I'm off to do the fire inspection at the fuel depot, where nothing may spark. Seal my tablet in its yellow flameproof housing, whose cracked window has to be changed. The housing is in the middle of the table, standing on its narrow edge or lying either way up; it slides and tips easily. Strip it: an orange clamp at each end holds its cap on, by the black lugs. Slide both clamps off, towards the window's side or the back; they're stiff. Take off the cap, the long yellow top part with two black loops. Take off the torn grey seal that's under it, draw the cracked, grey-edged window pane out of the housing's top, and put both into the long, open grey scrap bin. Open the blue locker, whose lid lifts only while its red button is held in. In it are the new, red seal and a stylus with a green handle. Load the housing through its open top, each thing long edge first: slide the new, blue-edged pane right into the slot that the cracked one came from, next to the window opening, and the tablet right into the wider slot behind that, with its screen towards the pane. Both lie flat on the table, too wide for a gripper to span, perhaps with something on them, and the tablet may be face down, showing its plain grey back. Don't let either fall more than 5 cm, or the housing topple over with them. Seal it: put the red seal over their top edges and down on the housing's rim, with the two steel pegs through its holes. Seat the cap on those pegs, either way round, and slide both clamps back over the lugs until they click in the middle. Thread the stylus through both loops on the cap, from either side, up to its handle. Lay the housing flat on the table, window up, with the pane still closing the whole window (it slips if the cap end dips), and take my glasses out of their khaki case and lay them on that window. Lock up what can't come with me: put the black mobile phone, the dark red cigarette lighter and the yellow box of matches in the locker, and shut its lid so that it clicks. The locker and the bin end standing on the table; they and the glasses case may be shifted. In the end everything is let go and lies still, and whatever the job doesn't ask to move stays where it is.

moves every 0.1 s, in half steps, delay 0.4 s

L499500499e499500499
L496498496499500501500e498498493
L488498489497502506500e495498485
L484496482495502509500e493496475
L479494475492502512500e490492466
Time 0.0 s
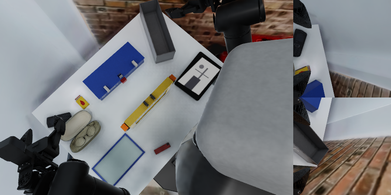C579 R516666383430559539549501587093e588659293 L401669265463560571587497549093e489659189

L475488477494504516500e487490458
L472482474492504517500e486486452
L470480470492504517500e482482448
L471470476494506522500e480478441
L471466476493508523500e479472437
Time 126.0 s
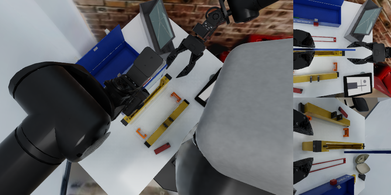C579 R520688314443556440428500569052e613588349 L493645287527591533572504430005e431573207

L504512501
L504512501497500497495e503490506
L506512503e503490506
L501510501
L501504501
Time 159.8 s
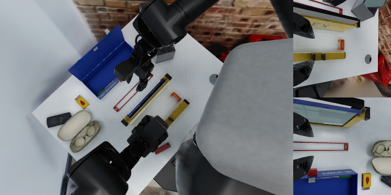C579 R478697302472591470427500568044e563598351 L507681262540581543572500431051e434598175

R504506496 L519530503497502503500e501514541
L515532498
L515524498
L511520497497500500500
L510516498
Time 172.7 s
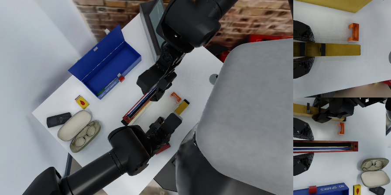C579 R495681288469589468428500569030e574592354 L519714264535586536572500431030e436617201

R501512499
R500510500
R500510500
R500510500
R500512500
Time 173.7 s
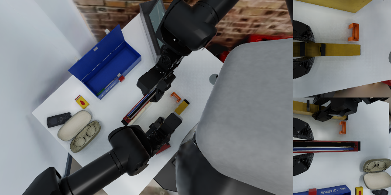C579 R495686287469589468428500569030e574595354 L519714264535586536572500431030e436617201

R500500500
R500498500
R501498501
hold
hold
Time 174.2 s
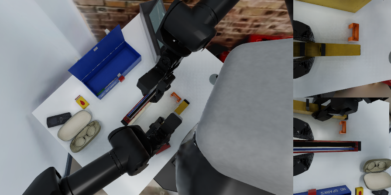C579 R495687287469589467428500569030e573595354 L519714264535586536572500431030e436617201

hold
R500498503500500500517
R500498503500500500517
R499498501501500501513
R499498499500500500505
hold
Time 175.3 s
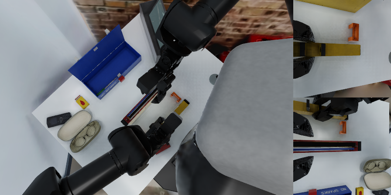C579 R495686287469589467428500569045e574594354 L519714264535586536572500431030e436617201

R494424503
R494450503
R518466516501502511523
R547470526498506517523
R548476522498506514517
R551496522498506514506
R559508527498506517500
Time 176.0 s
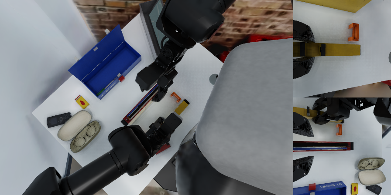C579 R496674288468589467428499569048e577589354 L519714264535586536572500431030e436617201

R575518528496508516500
R552514515496506510500
R552516515495508509500 L499470501
R558512523496508516500 L497442506
R575522528495510514500 L496424516
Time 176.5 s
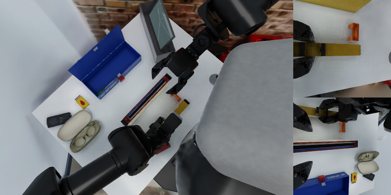C579 R507670296451582469433487573068e608589350 L519714264535586536572500431030e436616201

R552518515495506509500 L496448513
R553520519496508507500 L491454524502504504490
R558512526496508516500 L485448532500506506490
R574524535495512514500 L483434552505506507490
R552522523498508509500e536492446 L490458532502504504490
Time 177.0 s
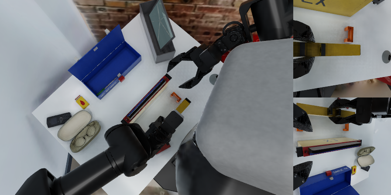C579 R520673302438573471439480577068e637588333 L519704264535587535572499431030e434612202

R545522522502508510500e526498453 L488458537503504506490
R541512524507508520500 L482450538500504506490
R555524531508510518500 L477438555505506507490e496440540
R539518517503506508500 L485462535502504504490e497456527
R529518513506506508500 L480462533
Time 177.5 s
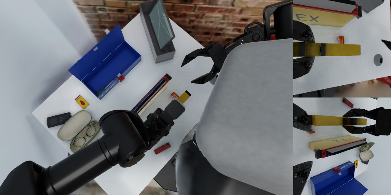C579 R533675309427563473447473580068e650584317 L516692271533588533570501428030e432604208

R525510512512506516500 L476452532500502503490
R532520515512508514500 L468444547503502506490
R523518513515508513500 L458452537504498498490
R519516509518506513500 L445456531505492491490
R516514506516506515500e506522487 L437460524504486490490
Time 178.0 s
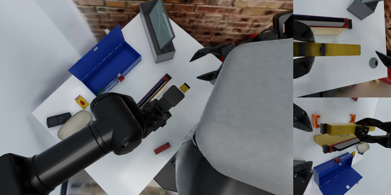C579 R541677314417553482457458580068e653583311 L511681278531590531567502426030e432594214

R513516509522508517500e505528486 L450490519504488493490
R512518511528510520500 L461520513503490494490
R510518507529508518500 L484522499500494494490
R509518505529506518500 L497508497
R504514501531504520500
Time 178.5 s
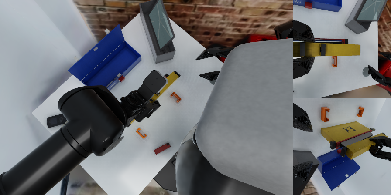C579 R545681318409542496469440573068e654587309 L499671286534587535570501429030e430587206

R503514500529502518500
R497512494531498517500
R494510495533498517500e500552467
R487504491532494515500e500548467
R484502491532490513500
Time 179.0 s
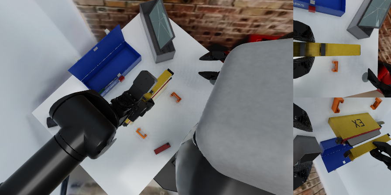C579 R548684321403523511487416553068e653596308 L496673287535586537573500432030e429589202

R481496488532488510500
R482496487524490506500
R485496487519492506500
R491498492510496504500
R494500495507496501500
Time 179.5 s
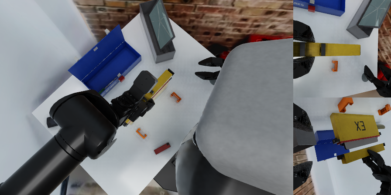C579 R545685319401506509496403524068e652607303 L496673287535586537573500432030e429589202

R492498490511494502500
R491498489513494504500
R490498491513494504500
R490498491514494502500
R494500495507496501500
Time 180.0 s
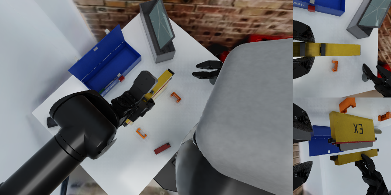C579 R542684316400502503499401510068e652610302 L496673287535586537573500432030e429589202

R498500496
hold
hold
hold
hold
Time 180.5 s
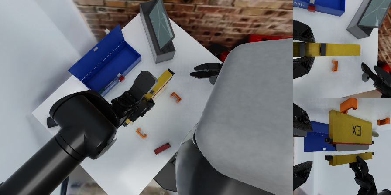C579 R540684315400499499501400500068e651612302 L496673287535586537573500432030e429589202

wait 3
L500504500
L500508500
L499510499
L499510499497502500490
L497512500
L497512503
L500508500
L501508501
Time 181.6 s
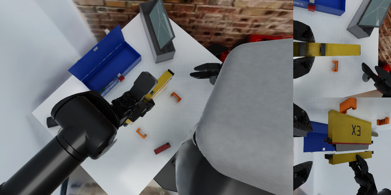C579 R540684315400499498501400500068e651612302 L496674286535586537573500431030e429590202

L499512501
L499510501
L499508501
L499508504
L497510503
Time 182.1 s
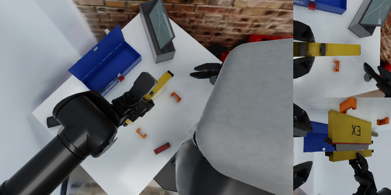C579 R540684315400499498501400500068e651612302 L496677286535587536572499431030e430591203

L497510503
L499510501
L500510503
L500510503
L499510501
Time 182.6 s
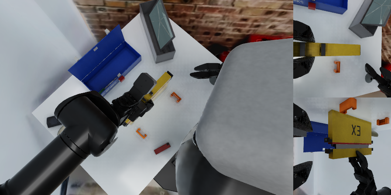C579 R540684315400499498501400500068e651612302 L496679287535587536572499431030e430592203

L500510500
L500512500
L500512500
L500512500
L497512500
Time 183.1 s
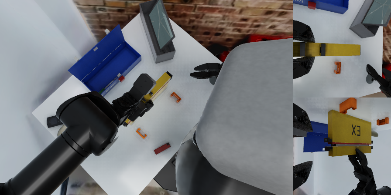C579 R540684315400499498501400500068e651612302 L495681287535586536572499431030e430593203

L497512500
L500500500
L500500500
hold
hold
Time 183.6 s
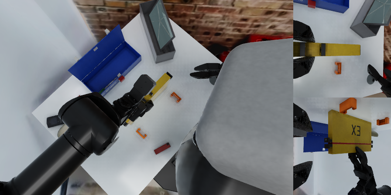C579 R540684315400499498501400500068e651612302 L496683287535586536572499431030e430594203

hold
R497506492490500491500
R492510485479500478500
R491508481476500476500
R491506481476498476500
R491508481475498474500
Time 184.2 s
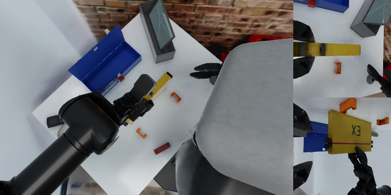C579 R540684314400501499499400502068e651611303 L496683287535586536572499431030e430594203

R489506482476500476500
R489508479476500476500
R489508479476498476500
R489506482478498477500
R489506482476500476500
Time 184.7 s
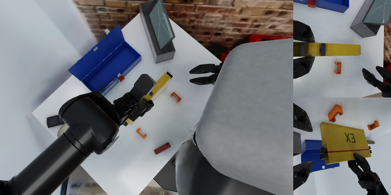C579 R538688310403524496476406525068e652603308 L496683287535586536572499431030e430594204

R489506482476500476500
R489506482478500477500
R488508484478500477500
R488506484476498476500
R487506485476498476500
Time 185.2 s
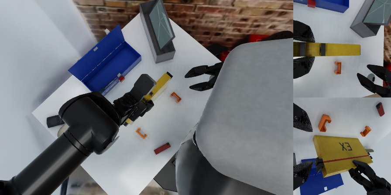C579 R536692304412545488455423545068e651598313 L496683287535586536572499431030e430594204

R485506487478500477500
R486506482478500477500e477506531
R486506479476498478500e471506538
R485506481476498478500
R488508484476498476500
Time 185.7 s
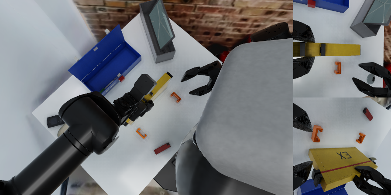C579 R534695300425561475439449561068e647597320 L496683287535586536572499431030e430594204

R489508482476498476500
R494514489480496474500
R492518485486496482500
R494520495494498492500
R496518499494500495500
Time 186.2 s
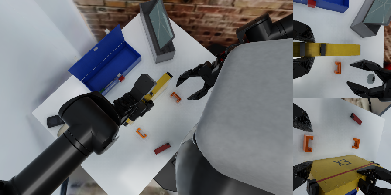C579 R531697294439568460432480570068e634595335 L496683287535586536572499431030e430594204

R497514500496500496500
R496512502497498497500
R494512500497498497500
R494512500498500496500
R496510499497500497500
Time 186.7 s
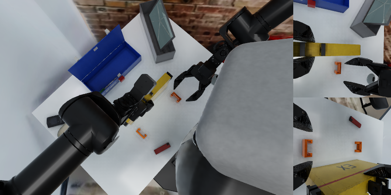C579 R530702292448570452429496571068e615590348 L496683287535586536572499431030e430594204

R497504500
hold
hold
hold
R496514504
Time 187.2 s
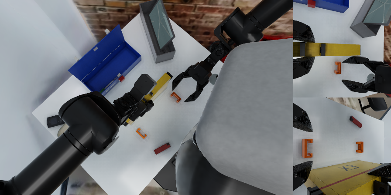C579 R529704292450570450429499570068e610591350 L496683287535586536572499431030e430594204

R495528506
R497532506
R499524501501502499500
R499516501
R500512500
R499512501
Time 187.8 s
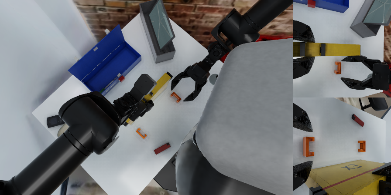C579 R529708293450570450429499570068e607593351 L496683287535586536572499431030e430594204

R497512500
R497514500
R500514500
R500510500
R500504500500500500460
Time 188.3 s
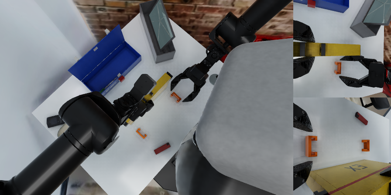C579 R528712293450571450429499571068e604595352 L496683287535586536572499431030e430594204

R499500501499500501460
R499500501499500501460
R500502500500500500460
R500502500500500500460
R500502500500500500460
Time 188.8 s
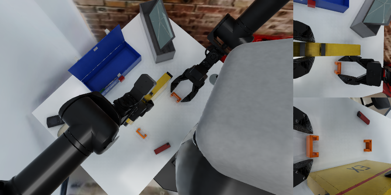C579 R528714293450571450429500571055e602597352 L496683287535586536572499431030e430594204

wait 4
R503466500507500504490
R506430497513502509490
R498426487519504520490
R497446489525504526490
R505456483524504524490
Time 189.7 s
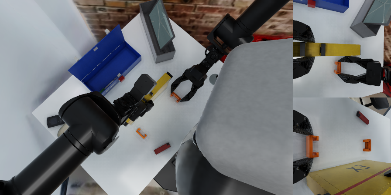C579 R529713293449571451429499571050e604596351 L496683287535586536572499431030e430594204

R505458483524504524490
R505460483525504526490
R504462484525504526490
R504466487524504524490
R504468493524506524490
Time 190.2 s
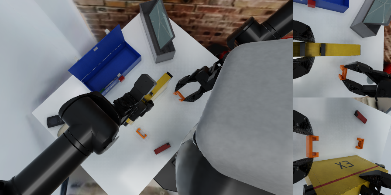C579 R530700292436569468434470569050e623592343 L496683287535586536572499431030e430594204

R507474495524502524490
R508478494522498526490
R508484500522496526490
R506488503524494524490
R501492511522492526490
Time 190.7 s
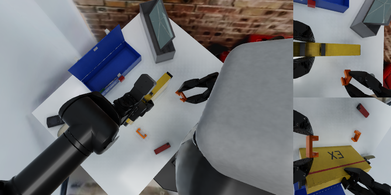C579 R530691291419557487447438558050e642596326 L496683287535586536572499431030e430594204

R499494516522492526490
R498498526524492527490
R496498526521490527490
R493504531522488526490
R493502531524486527490
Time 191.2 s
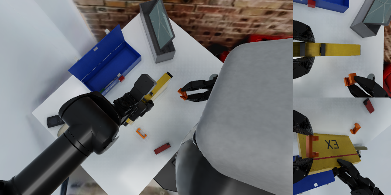C579 R531686292408538493463416539050e645598323 L496683287535586536572499431030e430594204

R493502534524488527490
R492504536522488526490
R487504532519488523490
R484502529515492519490
R488500522511494515490
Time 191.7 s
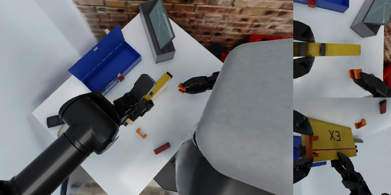C579 R530685298402515487483403516050e646607317 L496683287535586536572499431030e430594204

R488500513506496508490
R486500509
R487500505
R490500505
R487500505
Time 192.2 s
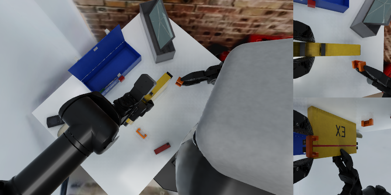C579 R528686305402500480500400501050e643617314 L496683287535586536572499431030e430594204

R487500505
R493498502
hold
hold
hold
